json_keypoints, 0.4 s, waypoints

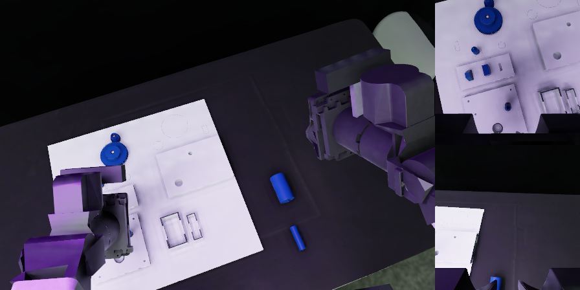R 340 -248 230, 76 1 -65, 0 -100 0, 28. L 338 132 98, 40 -15 -90, -33 -94 1, 23. Camera 157 10 761, 39 -16 -91, -40 -92 -1
{"right": {"points": [248.0, -249.1, 307.6, 339.4, -224.3, 230.1, 339.6, -272.2, 229.9]}, "left": {"points": [290.1, 149.8, 206.7, 331.5, 112.0, 98.5, 345.5, 152.2, 98.2]}}

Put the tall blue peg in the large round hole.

{"right": {"points": [248.0, -248.5, 307.9, 339.1, -224.4, 229.9, 339.2, -272.3, 230.0]}, "left": {"points": [174.7, 204.0, 206.6, 214.3, 160.7, 97.2, 229.5, 222.4, 96.7]}}
